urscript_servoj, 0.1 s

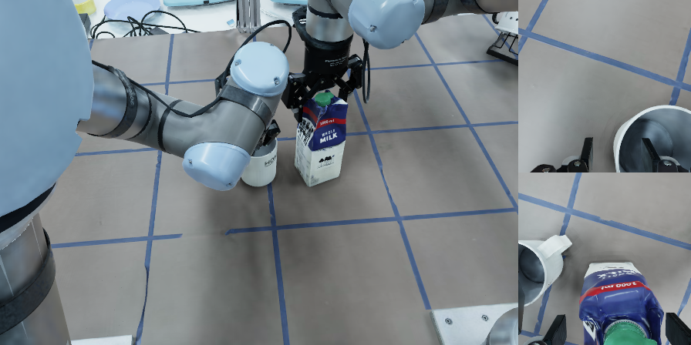R joints 106 -81 109 -119 -90 -1, 460 -104 158, 0 0 -100, 30 -95 0, 87. L joints -120 -108 -122 -24 107 -48, 443 54 77, 35 13 -93, 35 -94 0, 46. Camera -113 42 688, 64 -3 -77, -8 -100 -3
servoj([1.8518, -1.4098, 1.9022, -2.0809, -1.5730, -0.0214]) # right
rq_move(3) # right
servoj([-2.0967, -1.8821, -2.1371, -0.4251, 1.8717, -0.8345]) # left
rq_move(122) # left

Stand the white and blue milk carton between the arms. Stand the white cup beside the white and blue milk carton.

servoj([1.8519, -1.4190, 1.8906, -2.0609, -1.5730, -0.0213]) # right
rq_move(1) # right
servoj([-2.0968, -1.8656, -2.1309, -0.4469, 1.8717, -0.8346]) # left
rq_move(120) # left
